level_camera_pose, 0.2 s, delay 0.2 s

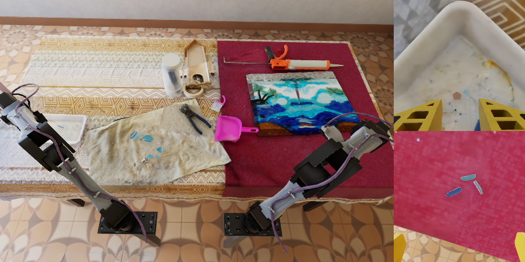R 503 837 380, -9 97 23, 94 0 34, 93. L -687 905 545, -30 90 32, 74 1 67, 28. Camera 955, 1 87 50, 100 -1 0
R626709345491597523594500534093 L328726386470590532574501567028

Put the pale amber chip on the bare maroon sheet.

L327734385475591534580500560022
